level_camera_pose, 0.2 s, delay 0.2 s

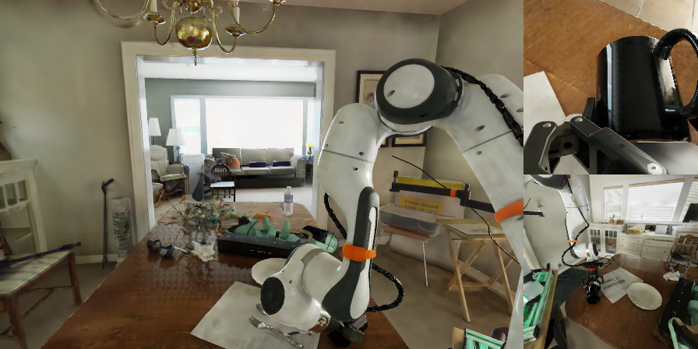R 239 542 628, 63 61 49, 62 -1 -79, 88. Camera 592, 0 18 98, 100 -1 0
R560636407563561549562499421088

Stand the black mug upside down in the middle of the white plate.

R558640407561563549563500422088
